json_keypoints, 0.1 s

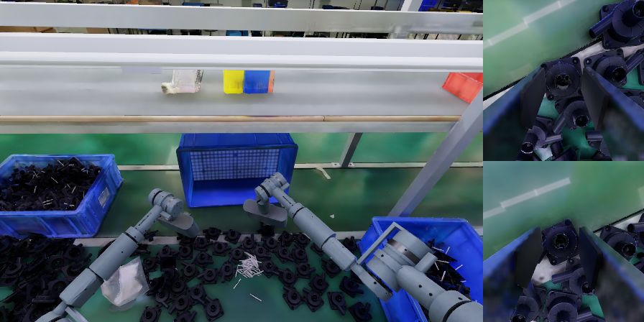R 623 -128 44, 28 -18 -94, -37 -93 7, 40. L 571 199 39, 19 -13 -97, -41 -91 4, 41. Base. Camera 72 1 865, 76 -1 -65, 0 -100 2
{"right": {"points": [589.2, -105.9, 157.1, 633.8, -100.2, 41.8, 611.5, -155.9, 46.1]}, "left": {"points": [548.5, 214.4, 156.2, 558.4, 171.1, 40.6, 583.3, 226.6, 38.0]}, "base": [0.0, 0.0, 0.000]}

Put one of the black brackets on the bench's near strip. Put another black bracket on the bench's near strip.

{"right": {"points": [590.4, -106.1, 151.9, 634.4, -101.9, 36.9, 613.7, -153.8, 40.7]}, "left": {"points": [549.7, 213.5, 153.5, 560.7, 172.9, 37.7, 583.4, 223.3, 35.4]}, "base": [-0.1, -0.1, 0.000]}
